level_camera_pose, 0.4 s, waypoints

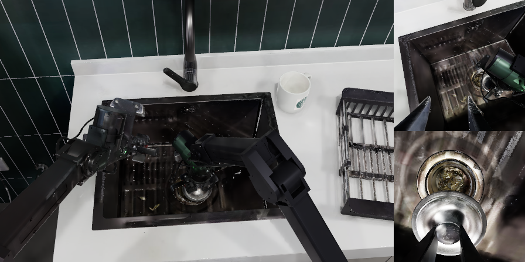R 3 1121 604, -7 99 13, 90 0 44, 26. L -153 841 577, 19 72 67, 96 0 -28, 44. Camera 981, 0 81 58, 100 0 0
R501780401493599513590500544026 L462710394519572567596500472044

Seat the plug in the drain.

R499784404493599513590500544000 L462710394519572567596500472045
